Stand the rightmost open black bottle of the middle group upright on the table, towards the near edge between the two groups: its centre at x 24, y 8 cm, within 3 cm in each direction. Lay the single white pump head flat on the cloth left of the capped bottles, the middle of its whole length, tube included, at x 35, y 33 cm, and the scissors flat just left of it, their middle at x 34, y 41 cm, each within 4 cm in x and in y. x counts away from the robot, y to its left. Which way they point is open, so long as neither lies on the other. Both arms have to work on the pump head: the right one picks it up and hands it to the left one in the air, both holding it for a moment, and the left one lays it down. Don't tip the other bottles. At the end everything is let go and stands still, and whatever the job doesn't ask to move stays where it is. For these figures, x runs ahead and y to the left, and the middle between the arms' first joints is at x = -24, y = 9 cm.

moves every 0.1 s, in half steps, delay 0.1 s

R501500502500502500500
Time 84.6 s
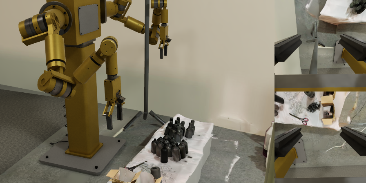C520 R475668576504600498463500407091e425618565 L547647804500600497466497406090e534600851

R499500504501504502500 L499500498
R505500513501520502500 L500508500498500501460e498480535
R510500522500532500500e510490498 L501514504497500503460e492476550
R515500535502540499500e516490503 L506522521499498504460
R513498531501548502500 L505528519498496505478
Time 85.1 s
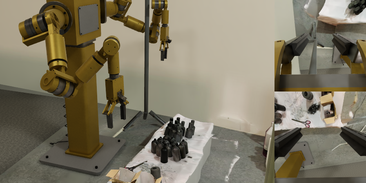C520 R478668580504600497441500419091e427618568 L547650805498600494466494406045e531599858

R519498540502552499460 L501550527496496508494
R520500544504552499460e528504530 L504566535493496509500e453512564
R520512544504550501460e518504525 L499592551493494511500e438514576
R518524538501550502469 L498612565496492512500
R516546543503552501486 L490622572498494511500
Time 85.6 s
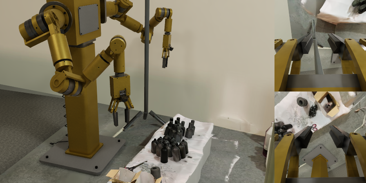C520 R483671589502600497408501461036e432620576 L550670814492599487470485406039e519602872

R516566545504550501500e488532545 L483624572497496510500
R512578545503552501500e484534544 L473622573501498508500
R509582542501552504500 L466622572502498506500
R509582548503550503500 L454616568499500503500
R511582547504552501500 L442612570498500501500
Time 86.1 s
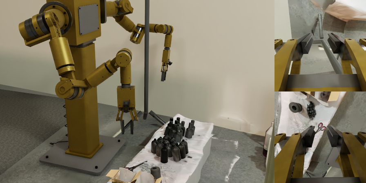C520 R489690598502600497401503513031e431628591 L547701832490598485471482406039e501605886

R511584549505552502500 L422606567497502497500
R509582550505552502500 L405598562494504496500
R511580549503552501500 L380586550492504495500
R511582547503550503500 L368572535491504493500
R510582545505542502500 L353556506488506491500
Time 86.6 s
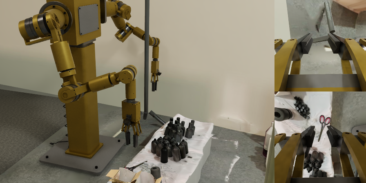C520 R494712608501600498421503561031e428634608 L527725847499598479465480408039e474604895

R507580538504536501500 L350542480488504490500
R499580526503522501500 L357528445488504491500
R496578518503508501500 L370516417487502494500
R495562510 L409504414490502495500
R494546506 L438496418493502498500
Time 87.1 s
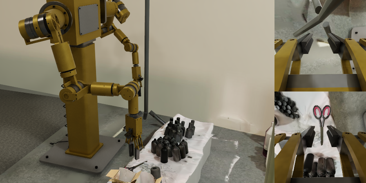C520 R496732613502600499434502575031e427635616 L496731834508595470458476413039e444603894

R495524504 L470496445
R497508503 L487496471
L497496486
L499498492
L499498492
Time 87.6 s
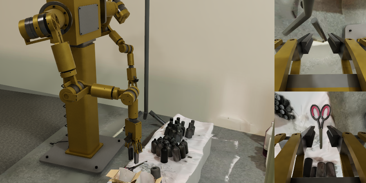C520 R495735613501600499434501575031e427635617 L493730828508595469457475413039e437605890

L502498493
L502498493
L502498493
L501498496
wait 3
R500502500
R500504500
hold
R500504500
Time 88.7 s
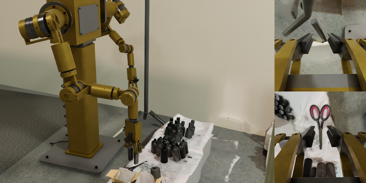C520 R495736613501600499434501575031e427635617 L493730827508595469457475413039e437605890

R500504500
R500504500
R500506500
R500506500
R500504500
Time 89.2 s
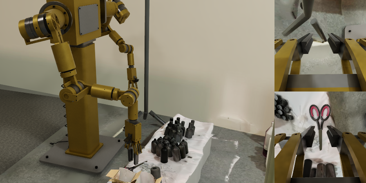C520 R495737613501600499434501575031e427635617 L493730827508595468457475413039e437605890

R500504500
R500506500
hold
R500502500
R500504500
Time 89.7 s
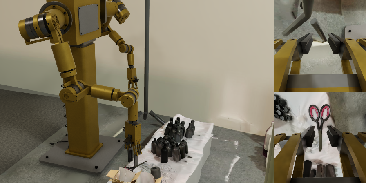C520 R495738613501600500434501575031e427635617 L493730827508595468457475413039e437605890

R500506500
R500504500
R501504502
R501506502
R500506500
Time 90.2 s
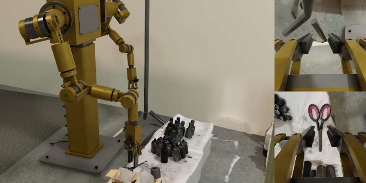C520 R495740613501600500434501575031e427635617 L493730827508595468457475413039e437605890

R500504500
hold
R500502500
R502504499
R502506499
